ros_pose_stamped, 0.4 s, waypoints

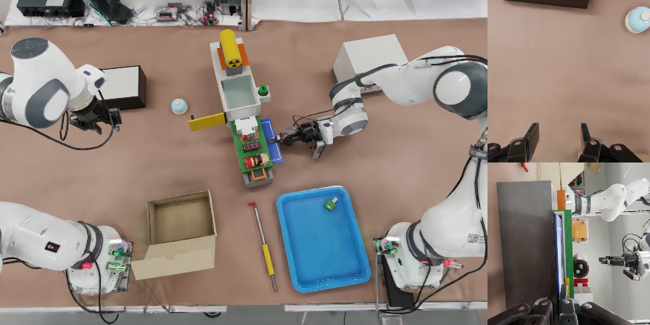R 369 -80 78, -23 97 0, 0 0 100, 3. L 332 445 252, 0 0 -100, 22 -98 0, 46. Camera -86 18 1053, 35 1 -94, -1 -100 -1
right_pose: {position: {x: 0.3688, y: -0.0798, z: 0.0779}, orientation: {x: 0.080, y: -0.702, z: -0.703, w: 0.080}}
right_gripper: {position: 0.0032}
left_pose: {position: {x: 0.3325, y: 0.4455, z: 0.2522}, orientation: {x: 0.994, y: 0.109, z: -0.001, w: 0.001}}
left_gripper: {position: 0.0464}

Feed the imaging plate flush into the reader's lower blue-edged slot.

right_pose: {position: {x: 0.3722, y: -0.0997, z: 0.0790}, orientation: {x: 0.084, y: -0.702, z: -0.703, w: 0.084}}
right_gripper: {position: 0.0004}
left_pose: {position: {x: 0.3326, y: 0.4454, z: 0.2532}, orientation: {x: 0.994, y: 0.111, z: -0.003, w: 0.001}}
